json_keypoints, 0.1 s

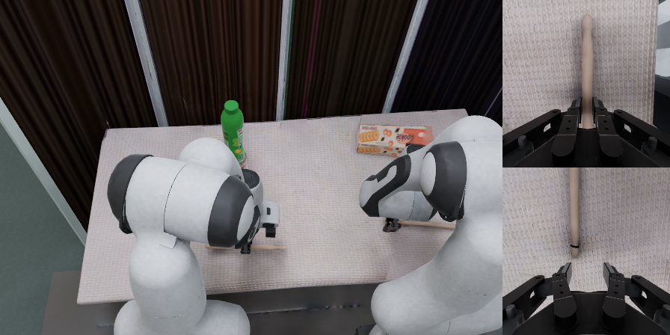R 350 -313 50, 0 1 -100, -99 17 0, 45. L 312 105 39, -3 0 -100, -99 11 2, 14. Camera -263 142 1229, 58 -5 -81, -9 -100 0
{"right": {"points": [350.3, -314.1, 170.4, 382.6, -319.0, 50.4, 318.1, -307.9, 50.4]}, "left": {"points": [315.0, 105.1, 158.6, 295.1, 106.8, 39.1, 328.8, 103.1, 38.2]}}

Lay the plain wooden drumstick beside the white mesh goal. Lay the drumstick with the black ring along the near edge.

{"right": {"points": [350.6, -360.1, 178.2, 383.8, -365.9, 58.2, 316.7, -354.8, 58.3]}, "left": {"points": [299.5, 159.7, 169.5, 288.3, 160.1, 49.6, 308.4, 158.5, 49.4]}}
